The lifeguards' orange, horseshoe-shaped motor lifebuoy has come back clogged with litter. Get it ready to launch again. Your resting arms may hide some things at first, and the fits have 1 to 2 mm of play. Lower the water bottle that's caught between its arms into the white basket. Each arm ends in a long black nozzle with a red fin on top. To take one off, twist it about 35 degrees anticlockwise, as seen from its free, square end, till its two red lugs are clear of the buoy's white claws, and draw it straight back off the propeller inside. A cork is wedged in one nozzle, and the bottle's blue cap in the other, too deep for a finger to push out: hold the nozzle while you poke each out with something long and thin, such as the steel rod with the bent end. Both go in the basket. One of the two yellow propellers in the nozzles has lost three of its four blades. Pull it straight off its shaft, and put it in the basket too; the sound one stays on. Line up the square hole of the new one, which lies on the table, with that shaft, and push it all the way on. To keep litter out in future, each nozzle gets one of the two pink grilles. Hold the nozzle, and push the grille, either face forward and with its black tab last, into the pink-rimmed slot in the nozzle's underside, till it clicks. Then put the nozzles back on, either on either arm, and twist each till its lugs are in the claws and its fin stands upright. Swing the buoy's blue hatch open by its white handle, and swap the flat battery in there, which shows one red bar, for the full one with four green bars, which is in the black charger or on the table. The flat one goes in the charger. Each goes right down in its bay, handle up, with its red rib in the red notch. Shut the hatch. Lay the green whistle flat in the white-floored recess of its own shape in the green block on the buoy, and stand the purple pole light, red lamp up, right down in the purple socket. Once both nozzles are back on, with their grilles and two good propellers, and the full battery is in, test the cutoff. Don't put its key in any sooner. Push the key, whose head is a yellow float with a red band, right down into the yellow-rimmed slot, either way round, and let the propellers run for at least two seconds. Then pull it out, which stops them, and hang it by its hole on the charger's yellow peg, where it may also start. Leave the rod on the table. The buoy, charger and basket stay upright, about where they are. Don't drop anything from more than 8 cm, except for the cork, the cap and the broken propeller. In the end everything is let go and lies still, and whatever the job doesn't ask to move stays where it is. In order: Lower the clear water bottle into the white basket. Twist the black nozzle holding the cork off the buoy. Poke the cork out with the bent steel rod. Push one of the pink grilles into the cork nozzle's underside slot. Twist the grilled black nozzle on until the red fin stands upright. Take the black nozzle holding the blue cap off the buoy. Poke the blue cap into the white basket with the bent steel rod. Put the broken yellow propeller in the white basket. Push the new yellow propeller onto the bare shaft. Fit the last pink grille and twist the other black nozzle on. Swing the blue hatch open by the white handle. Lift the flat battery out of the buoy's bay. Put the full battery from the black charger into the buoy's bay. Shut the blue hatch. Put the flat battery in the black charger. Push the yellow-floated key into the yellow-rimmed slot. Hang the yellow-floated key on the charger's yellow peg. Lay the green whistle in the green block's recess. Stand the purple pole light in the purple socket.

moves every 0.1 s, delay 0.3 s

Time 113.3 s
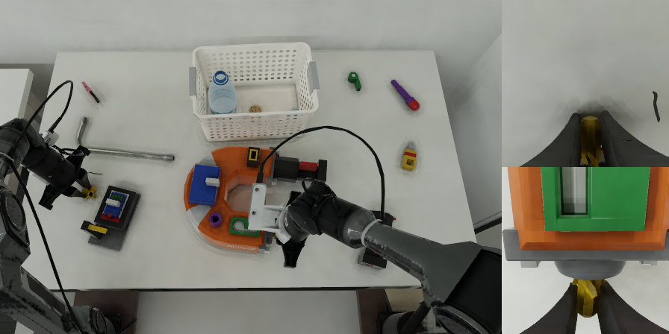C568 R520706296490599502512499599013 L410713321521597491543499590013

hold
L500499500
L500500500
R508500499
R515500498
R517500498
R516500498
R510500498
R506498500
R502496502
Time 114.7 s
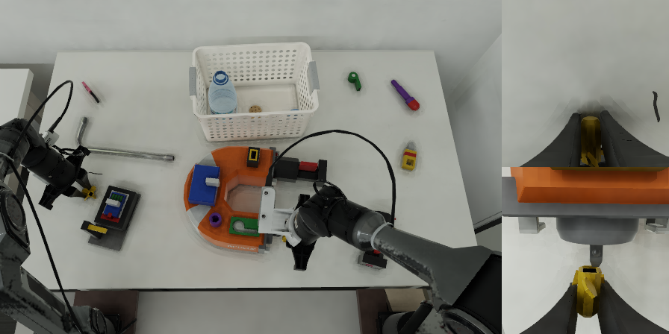C568 R525707295491600501511500599013 L410713321521597491543499590013

R501498501
hold
hold
hold
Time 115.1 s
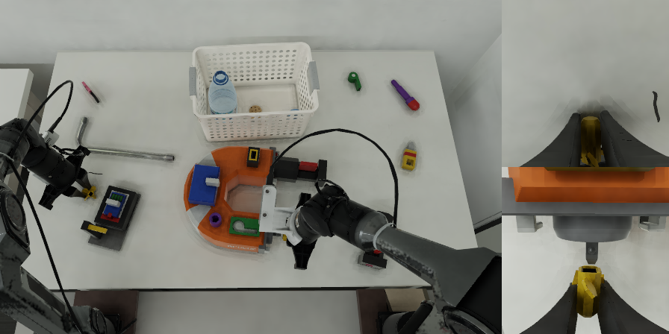C568 R525706296490599502512499599013 L410713321521597491543499590013

hold
R508500499 L500492500
R516501498500500499490 L500485500
R519501497 L502475500502504501490
R517502497 L504466500504508503490
R510495500502501501490 L508466501507514504490
R504489503503503503490 L510470500508519506490
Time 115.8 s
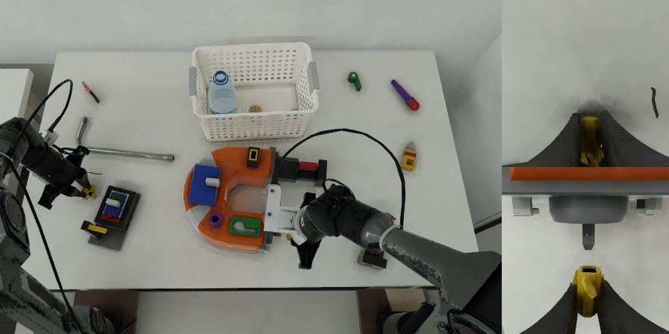C568 R528706295490599502513499599013 L410711321521597492544498590013

R499473509507507508490 L511474500509523506490
R497460513509511512490 L512476499509524507490
R494446521512515516490 L514478498509525507490
R491436529513518518490 L515478498510526507490
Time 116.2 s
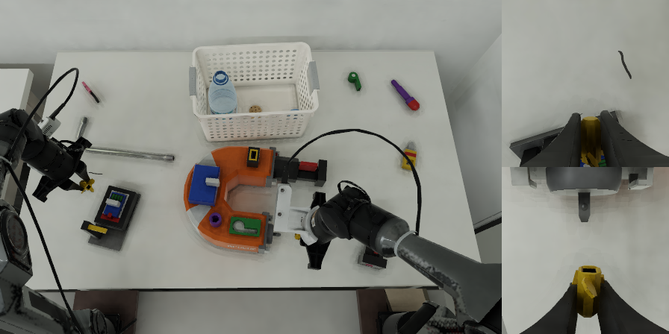C568 R531702296486599507515495599013 L414700322515599498559493580013

R488431538513519519490 L516479497510528508490
R486431543512520519490 L516479498511529509490
R484435549510521519490 L518480498512531509490
R483437554508521519490 L519480498512533509490
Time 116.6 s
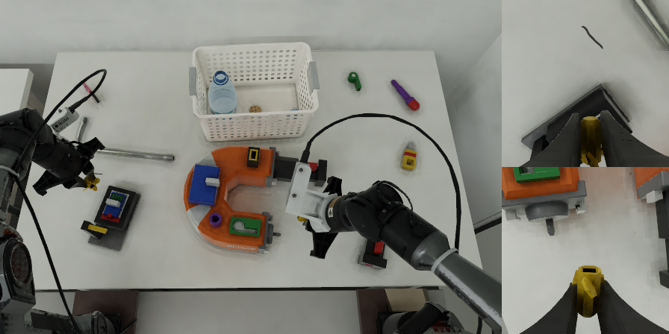C568 R529683304472593523533487593013 L420693320510599504580490559013

R481444562506521519490 L522481497513536510490
R479451567504521518490 L525481498513539511490
R477462574502521518490 L527483497513541511490
R477469578501521519490 L528485496513541511490
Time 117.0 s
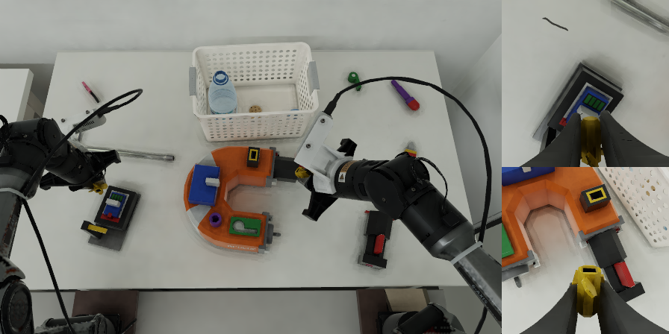C568 R525663319462584538555488582013 L428686317506599512596492525013

R477484580500521520490 L529488495513541511490
R477495580500522520490 L529490495513541511490
R477510576500522520490 L529492495512542511490
R479520572500522519490 L530494495512542511490
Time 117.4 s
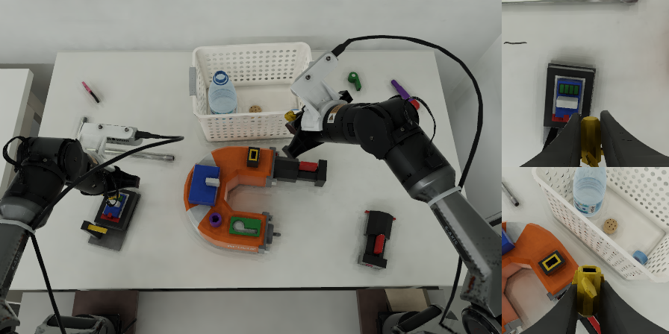C568 R519657341459580544574500568013 L438681312504598520597501478013

R483522558501519517490 L531497495511542511490
R486520547503517514490 L532499495511542510490
R489510536505514512490 L532501494510542510490
R490502531506512511490 L532503493510542510490
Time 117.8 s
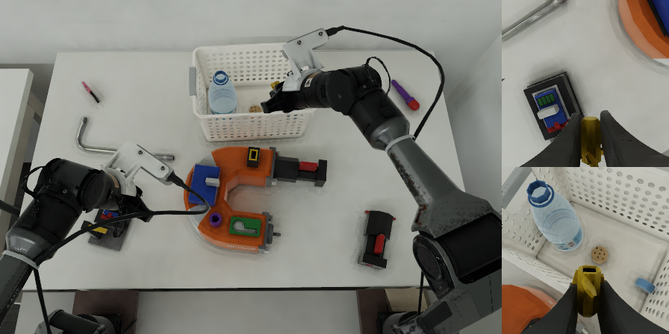C568 R513672361459580545586517548013 L447680306505596526575513435013

R492492524507508509490 L531505492509542511490
R493485520508506508490 L532507492509542511490
R494477517509504506490 L530508493508539510490
R495473516510504506490 L528509494507536509490
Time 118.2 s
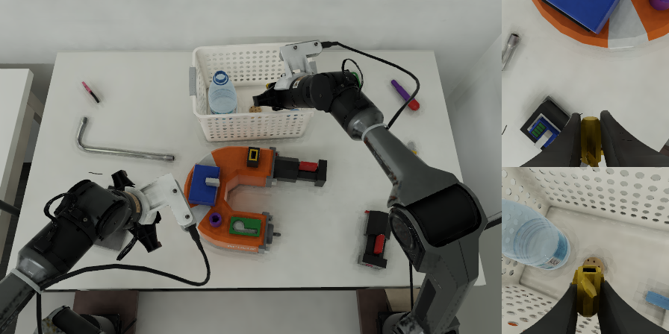C568 R512684367460580545590524536013 L457681300508596527535523409013

R495471515510503505490 L526511495506534509490
R496470514511503505490 L526514495505534510490
R496470514510503505490 L524516495505532510490
R496471513510503505490 L523516495504530510490
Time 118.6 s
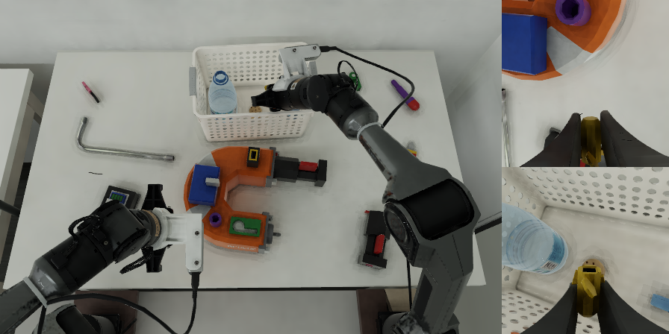C568 R511686368460580545590526535013 L464684294510596527491527404013

R496474511509502504490 L521516496504528509490
R497479507507501503490 L520517496503526509490
R497485503504500502490 L515512500503518506490
R498492501 L511507504503510503490
